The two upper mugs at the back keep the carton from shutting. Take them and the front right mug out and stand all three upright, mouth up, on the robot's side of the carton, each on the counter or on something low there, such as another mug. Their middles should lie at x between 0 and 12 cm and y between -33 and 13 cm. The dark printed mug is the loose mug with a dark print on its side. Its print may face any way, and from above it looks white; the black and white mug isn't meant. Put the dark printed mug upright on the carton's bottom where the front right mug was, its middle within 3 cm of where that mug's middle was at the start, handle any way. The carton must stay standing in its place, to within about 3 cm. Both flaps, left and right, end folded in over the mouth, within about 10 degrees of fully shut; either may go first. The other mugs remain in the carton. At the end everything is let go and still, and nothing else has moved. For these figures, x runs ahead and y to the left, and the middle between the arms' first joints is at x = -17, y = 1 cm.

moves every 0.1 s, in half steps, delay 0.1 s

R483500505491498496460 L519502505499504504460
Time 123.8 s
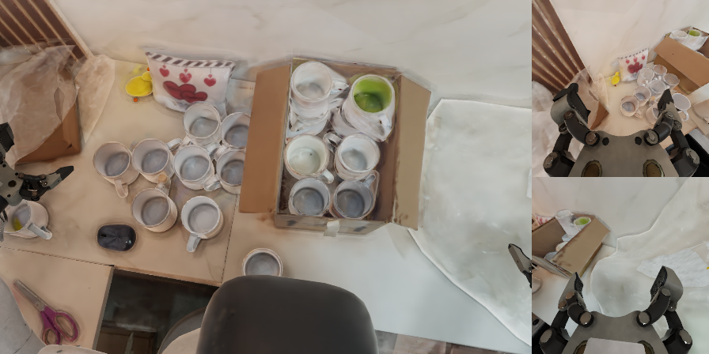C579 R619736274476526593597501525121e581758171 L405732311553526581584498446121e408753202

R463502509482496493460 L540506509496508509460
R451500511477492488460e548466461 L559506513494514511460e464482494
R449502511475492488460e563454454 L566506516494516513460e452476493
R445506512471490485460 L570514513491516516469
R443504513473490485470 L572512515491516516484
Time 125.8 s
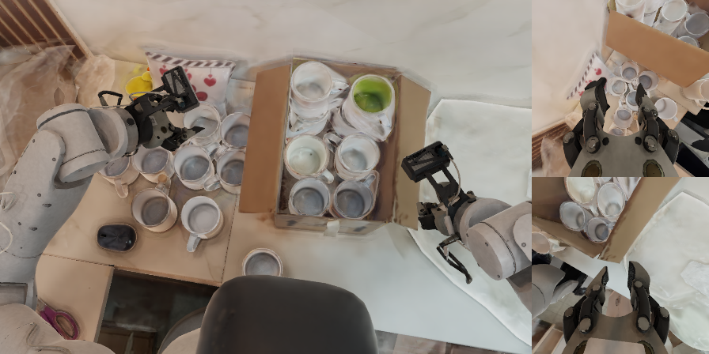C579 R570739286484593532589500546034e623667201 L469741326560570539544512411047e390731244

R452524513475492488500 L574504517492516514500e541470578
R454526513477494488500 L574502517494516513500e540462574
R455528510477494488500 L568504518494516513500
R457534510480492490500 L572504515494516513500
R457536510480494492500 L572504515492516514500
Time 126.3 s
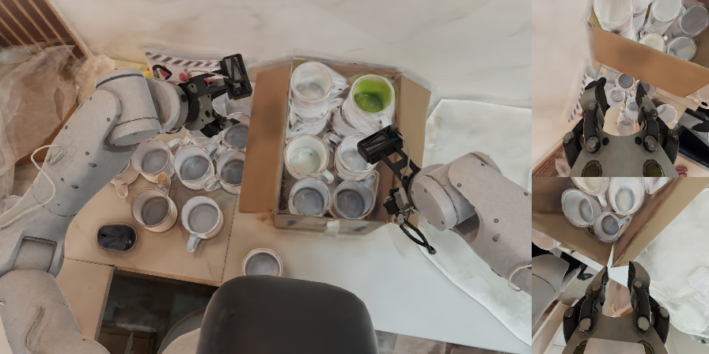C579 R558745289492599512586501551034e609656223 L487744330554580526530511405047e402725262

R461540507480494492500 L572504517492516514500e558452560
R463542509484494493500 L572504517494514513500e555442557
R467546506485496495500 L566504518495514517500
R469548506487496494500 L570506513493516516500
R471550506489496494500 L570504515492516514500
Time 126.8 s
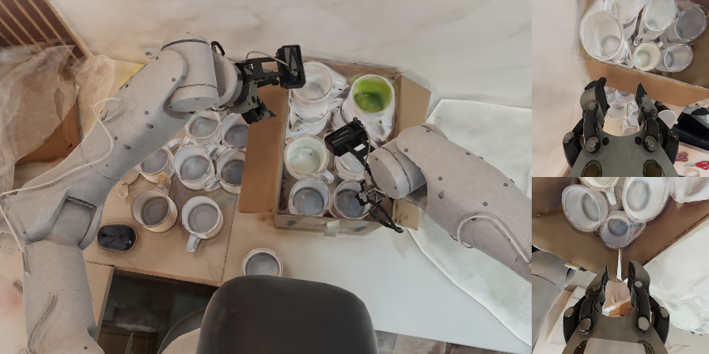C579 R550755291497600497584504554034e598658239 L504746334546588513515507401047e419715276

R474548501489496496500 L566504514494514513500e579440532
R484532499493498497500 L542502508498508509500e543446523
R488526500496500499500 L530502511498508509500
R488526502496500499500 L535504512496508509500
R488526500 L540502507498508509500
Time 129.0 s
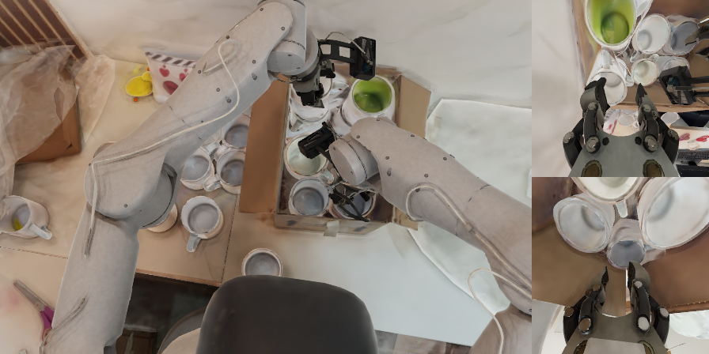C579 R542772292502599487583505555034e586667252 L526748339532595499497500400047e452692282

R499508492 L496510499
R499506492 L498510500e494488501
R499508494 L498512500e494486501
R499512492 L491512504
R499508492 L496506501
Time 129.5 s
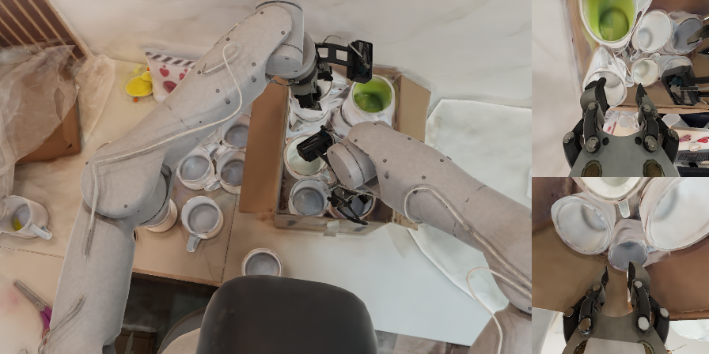C579 R541774291502599488583505555034e586668252 L525751339532595499497500400047e451691283

R499506492 L500508500
R499508492 L500512500
R498512490 L500516500
R499508494 L500510500
R499508494 L500510500e500490500
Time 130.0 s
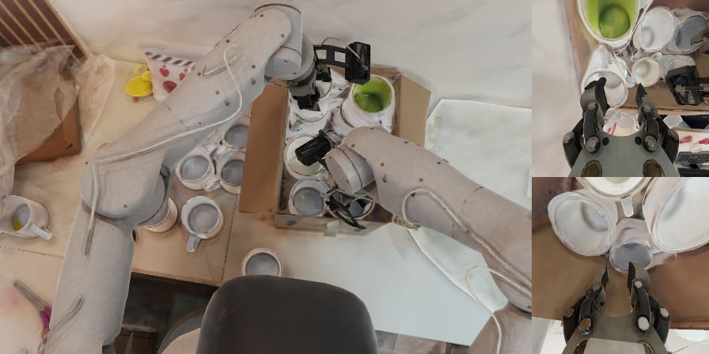C579 R541776290502599487583505555034e586669253 L525753339532595499498500400047e450692283

R499510494 L502512500e502490500
R499512492 L496512503
R499508494 L502506500
R499508496 L502508500
R500510498 L502512498
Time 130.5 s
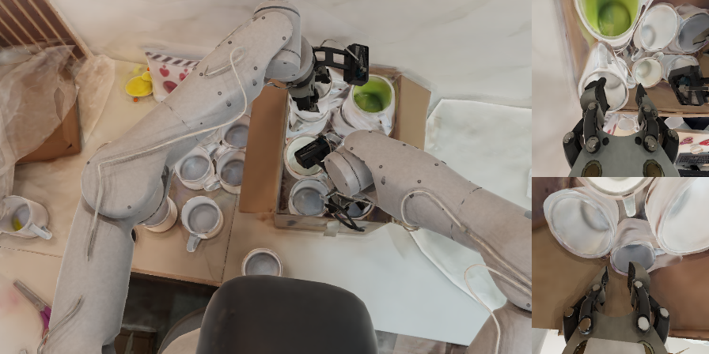C579 R541778289502599487583505555034e586670253 L525755339532595499498500400047e451691283

R500514498 L502516498
R500508500 L502510498
R500508500 L502510498
R500510500 L502512498
R500514500 L502516498
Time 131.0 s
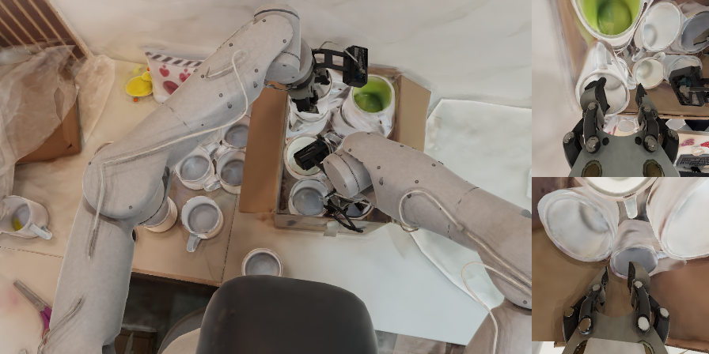C579 R540780289502599487583505555034e586672254 L525758339532595499498500400047e451692283

R500508500 L502510498
R500508500 L504510497
R500510500 L504512497
R502514500 L502516498
R502508500 L502510498
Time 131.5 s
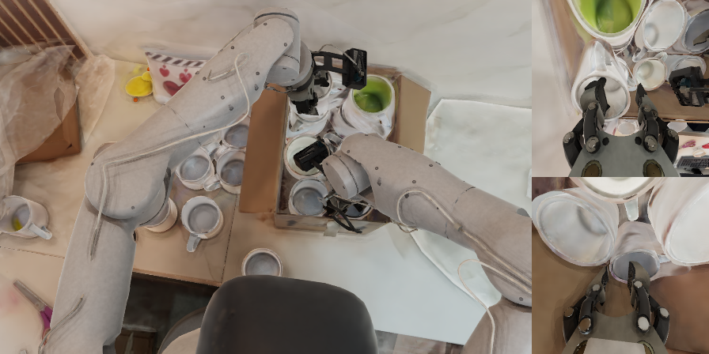C579 R540783289502599487583505555034e586673254 L525760339532595499498500400047e451693282

R500508500 L502506498
R500510500 L504502497
R500514500 L504502497
R500514500 L504502497
R500514500
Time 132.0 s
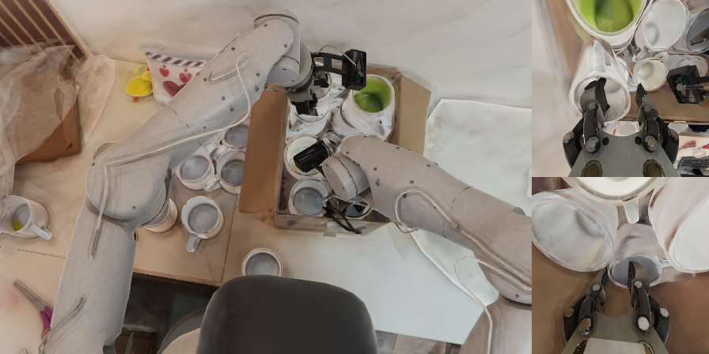C579 R540786289502599487583505555034e585675255 L525761339532595499498500400047e451694282

R500512500
R500508500
hold
hold
hold
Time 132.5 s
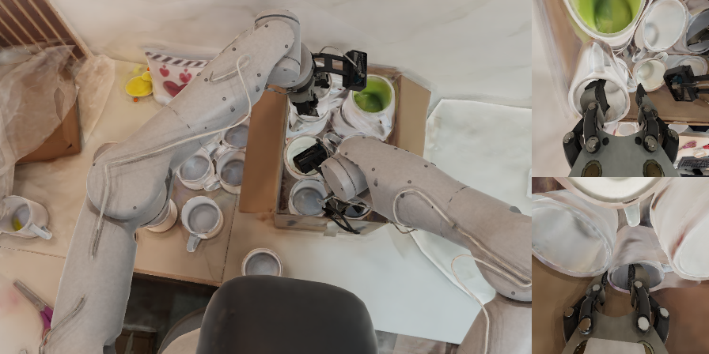C579 R540788289502599487583505555034e585676255 L525761339532595499498500400047e451694282

hold
R500500500500498500466 L500500500500500500460
R500500500500498500466 L500500500500500500460
R502498500500500500480 L500500500500500500467
R502498500500500500480 L500498500500500500481
R500498500500500500480 L500498500500500500481
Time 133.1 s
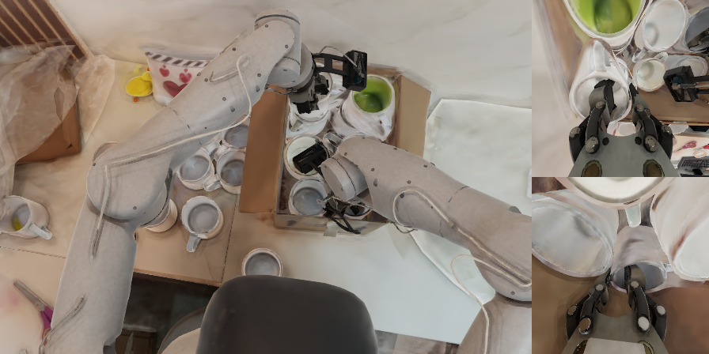C579 R540788289502599487583505556021e585676255 L525761339532595499497500400020e451694282

L500498500500500500481
R500480500 L498484500
R500460500 L498468500
R500428502 L501442504
R499406504 L503422506
R499390506 L503404504
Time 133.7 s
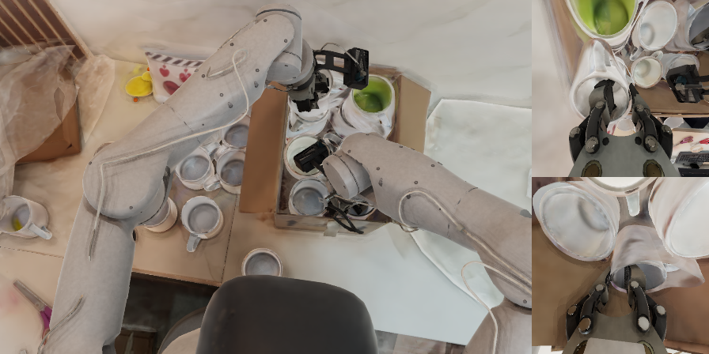C579 R541778288503599486583505556021e586671253 L525755338531595498497499400020e451691283

R497382507 L502396502
R497382505502496502490 L503404504
R497384505502490502490 L503416504
R500404500502480502490 L502450502
R500428500502476502490e491452471 L504476501e499474496
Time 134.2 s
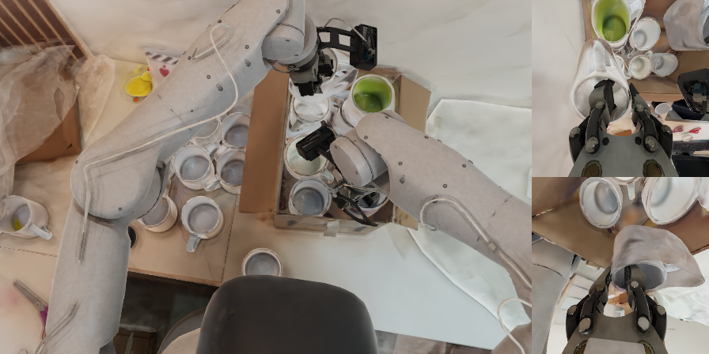C579 R541751288503599486579506560021e589658245 L524735338531595499498499400020e451682282

R500446498502478500490e485456476 L502494500e500476498
R502464500502488500490 L497494505
R500472498502490500490 L498494502
R499474496500488500490e485472485 L502492502
R498472498500488500490e481468483 L500496502
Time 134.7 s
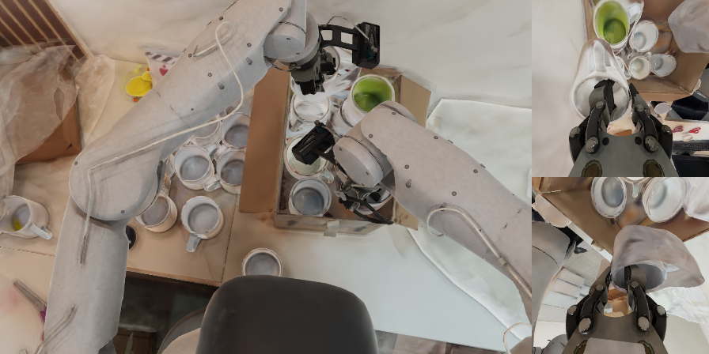C579 R541740287505599487569506572021e588651241 L525734338532595499497500400020e451678282

R500476502502492500490
R500480502502494500490 Le502482498
R500484500500494500490 Le501480496
R498484500500494500490e481476485 L494500503
R498484500502494500490e477470484
